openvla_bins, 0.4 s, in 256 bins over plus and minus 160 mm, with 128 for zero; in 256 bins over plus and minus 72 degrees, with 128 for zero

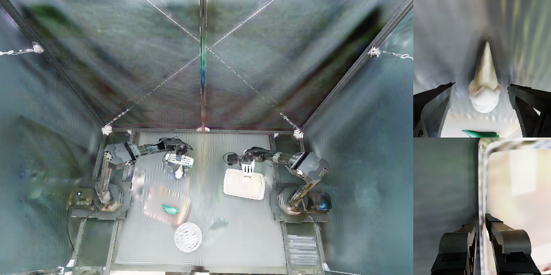R 222 193 1277, -4 58 82, -17 80 -58, 8. L -157 199 1264, -9 72 69, 98 17 -5, 68. Camera 1238, 2 -45 -89

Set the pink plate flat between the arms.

126 115 100 102 125 131 0 128 128 128 128 128 128 255
